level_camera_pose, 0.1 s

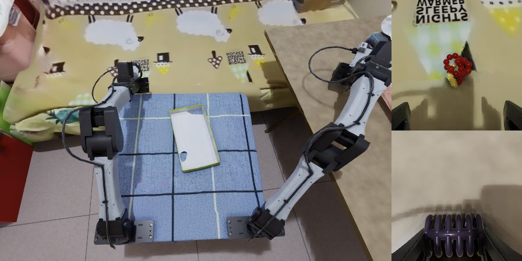R 568 592 533, 26 70 67, 93 0 -37, 45. L -266 773 627, -3 71 70, 100 0 5, 78. Camera 865, 1 90 44, 100 -2 0
R642648383526570567593500463045 L434693407497571570600500505078

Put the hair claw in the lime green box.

R641647382526570567593500463040 L434695409497571570600499504078
